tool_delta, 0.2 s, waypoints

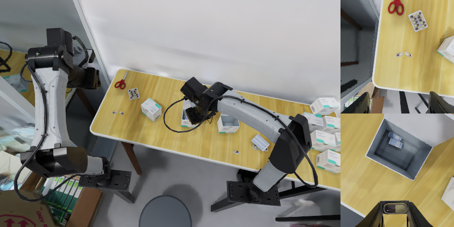R 127 718 401, -4 97 24, 91 -6 42, 25. L -276 561 453, 5 90 44, 100 -2 -8, 56. Camera 862, 2 86 51, 100 -2 0

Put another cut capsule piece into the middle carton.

R540509522491511547498 L500500500500500500501
